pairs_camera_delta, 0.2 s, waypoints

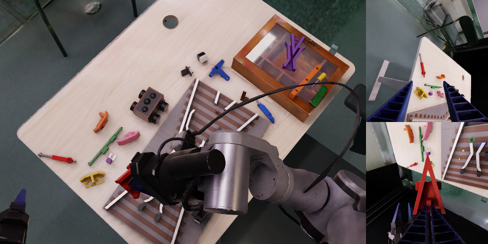R -104 129 811, -58 13 80, 64 68 36, 8. L -352 174 850, -20 -54 82, 28 -83 -48, 56. Camera 1024, 0 -34 -94

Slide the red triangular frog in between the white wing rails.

R: position x=-3 y=+16 z=+3 rotation rx=-0.2 ry=+5.4 rz=-1.9 grip=-8 | L: position x=-9 y=+17 z=+30 rotation rx=-0.1 ry=-2.9 rz=-0.6 grip=+1
